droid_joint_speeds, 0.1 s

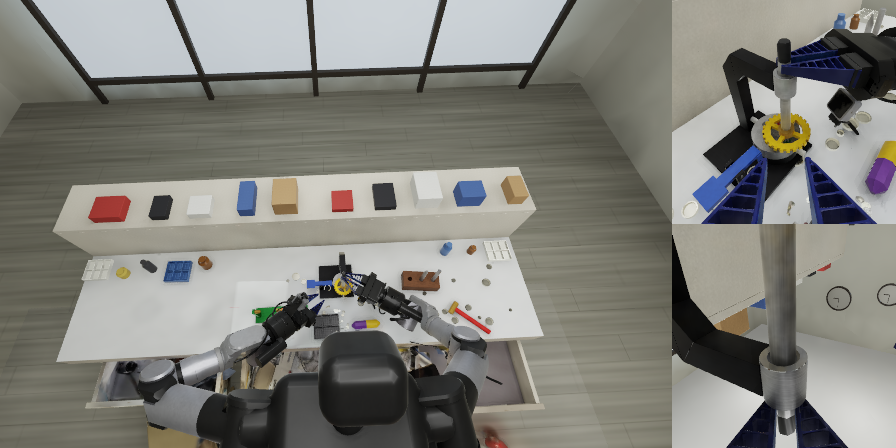R joints -39 -40 68 -62 -28 -56 113, 439 -29 189, 49 87 12, -87 49 0, 15. L joints -25 72 -58 -129 -21 19 16, 361 65 187, 61 -70 -38, -76 -65 0, 30. Camera 31 19 1317, 49 -2 -87, -5 -100 0

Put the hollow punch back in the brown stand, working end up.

[0.03, -0.30, -0.11, -0.61, -0.08, 0.33, -0.05, 1.00, -0.16, -0.62, -0.27, 0.32, -0.01, 0.50, 0.19, 0.44]
